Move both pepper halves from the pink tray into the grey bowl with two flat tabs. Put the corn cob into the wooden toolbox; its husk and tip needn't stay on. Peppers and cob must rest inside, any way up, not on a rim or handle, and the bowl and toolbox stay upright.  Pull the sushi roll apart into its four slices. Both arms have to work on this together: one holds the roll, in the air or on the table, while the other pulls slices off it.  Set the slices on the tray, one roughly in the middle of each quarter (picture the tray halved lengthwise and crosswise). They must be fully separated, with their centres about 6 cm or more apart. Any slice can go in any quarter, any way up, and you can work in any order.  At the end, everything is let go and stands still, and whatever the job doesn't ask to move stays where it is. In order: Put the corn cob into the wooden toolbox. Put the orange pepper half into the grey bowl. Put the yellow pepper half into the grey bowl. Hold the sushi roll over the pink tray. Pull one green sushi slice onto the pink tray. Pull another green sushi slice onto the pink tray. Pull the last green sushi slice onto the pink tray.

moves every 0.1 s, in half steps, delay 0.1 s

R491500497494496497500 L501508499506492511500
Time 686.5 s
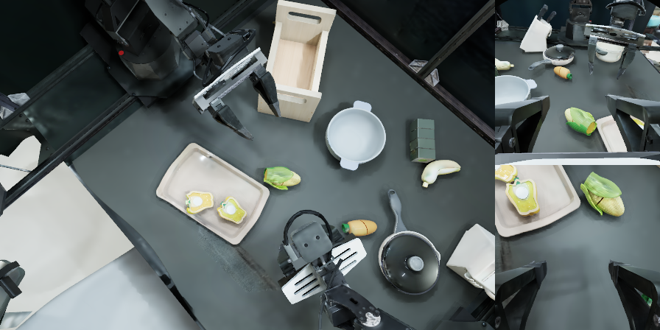C577 R523662250470578555414503449064 L509640298561526425576507564062

R484500496491494495500 L506514497509486522500
R464496494483490492495 L510518493517472543500
R452496493476486488495 L517522491523460557500
R426494488463480481500 L515524490528450570500
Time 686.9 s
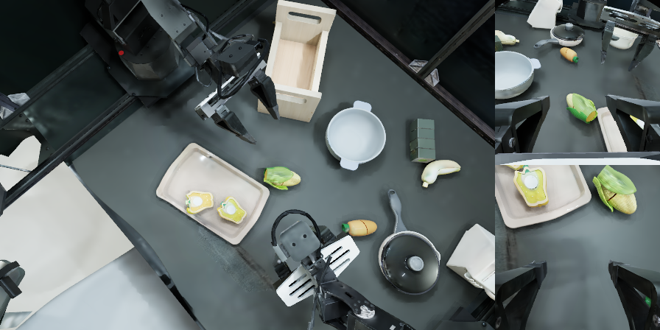C577 R519663248473585545420506440062 L510647297562548438562518576062

R409496483454474473500 L514526491531442578500
R393494476445470465500 L513526495534438581500
R387490474445468459500 L510524495534438581500
R409488474455474466500 L508520494532438582500
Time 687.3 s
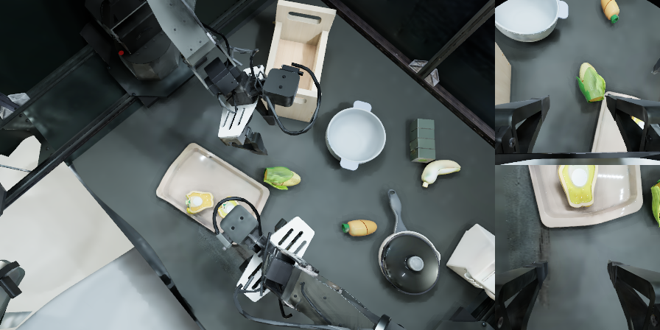C577 R505665245486597518432504426062 L511653296547582468524523594062

R429486477468480476500 L508518494532438582500
R457484487486488489500 L510512495525448567500
R477482495496494499500 L511504500519458553500
R486480500 L510496501509478528500
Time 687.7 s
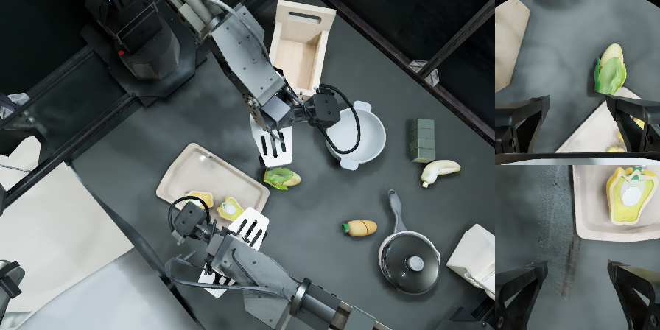C577 R496665242502600499441500419062 L510659295509599495484506598062

R487478502 L508488500503490511500
R489480503 L508486500
R490480502 L510486501
R493484502 L510486501
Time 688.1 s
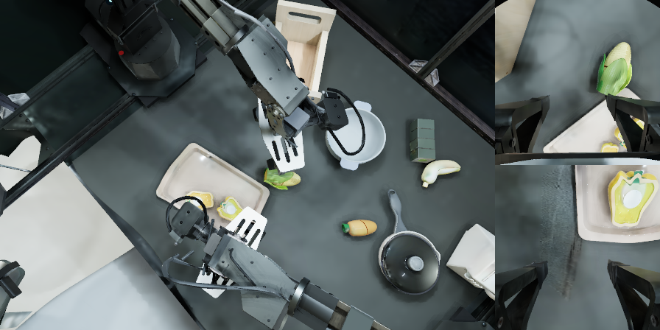C577 R495665242501600499441500419062 L510659295499600499477501597062

R496486502 L511486502
R496488502 L509488503
R497490500 L506492503
R497490500 L504492501
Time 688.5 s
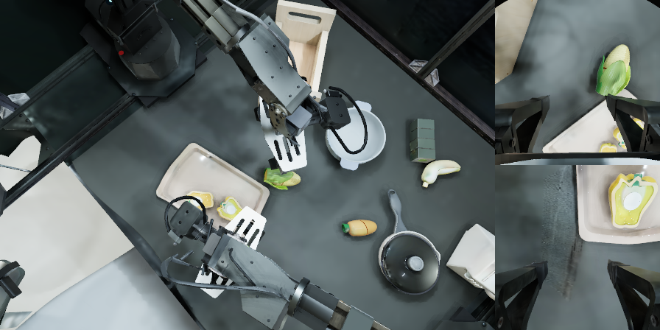C577 R494664242501600499441499419062 L511659295500600499477501597062

R497492500 L503492500
R499494501 L500494500
L500496500
hold
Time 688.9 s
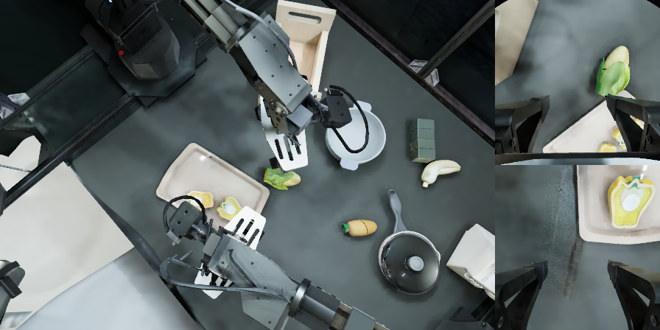C577 R494663242500600499442499419062 L511658295500600499477501597062

hold
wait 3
R494502527 L505504477
R488502554 L510506454
R482520595 L516534430
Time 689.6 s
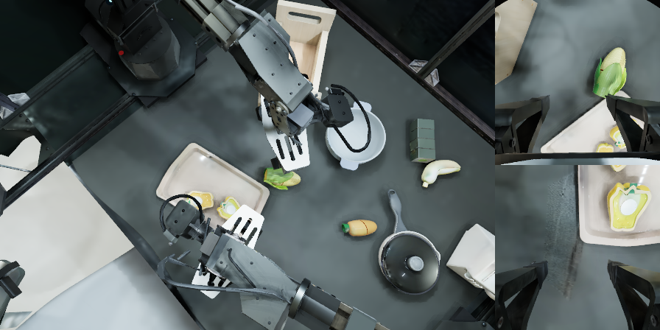C577 R492661244498600500443499418062 L512657294501600498475502597062

R484540628497504494500 L513562416
R492562602497506494500 L508586439
R501578564497506497500 L502598463
R502578524 L501584484
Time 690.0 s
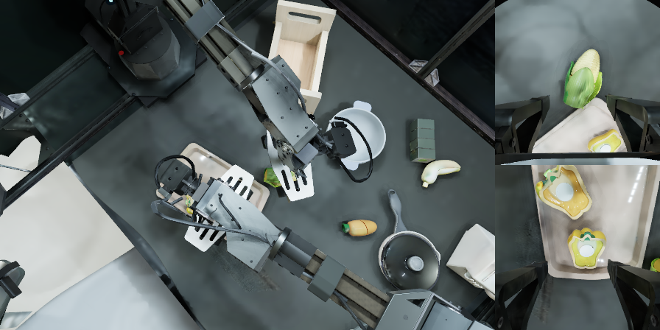C577 R489666262499600500442499419062 L515667283501600498476502597062

R499572504 L496568496
R504552498 L492544500
R508540497497500494500 L492526500
R510530495497500494500 L490518502
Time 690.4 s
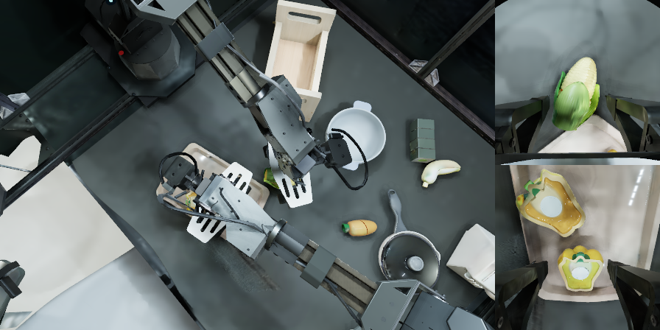C577 R488673264497600501441499419062 L516675281502600497476503597062

R511528497497500494500 L492516503
R510526498497500494500 L492516503
R510526498497500494500 L490516502
R507518498 L492512500
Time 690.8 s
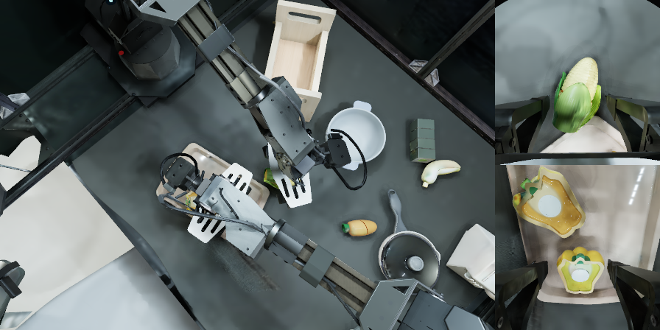C577 R488675264499600500441499419062 L515676282501600498476502597062

R506510497 L494506500
R504504498
hold
hold
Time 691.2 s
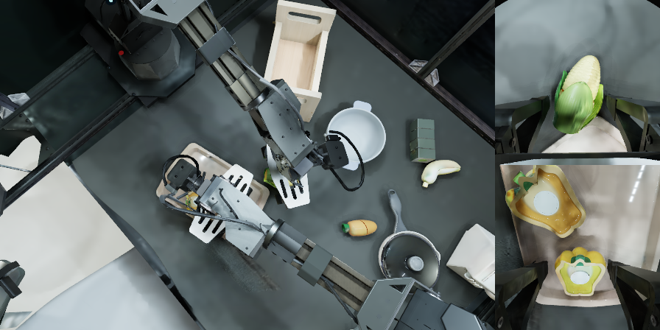C577 R489676263500600499441499419062 L515677282500600498476502597062

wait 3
R499500499500500500464 L500500500500500500462
R500500500500500500464 L500500500500500500462
R500500500500500500477 L500500500500500500475
R500500500500500500479 L500500500500500500477
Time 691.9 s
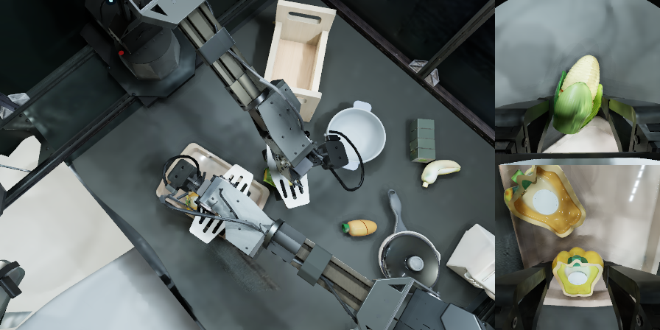C577 R489676263500600499441499419047 L515677282500600498476502597048

R500500500500500500479 L500500500500500500477
R500500500500500500479 L500500500500500500477
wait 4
L500474500
L500448500
L504398507499504499490
L512358511496508496490
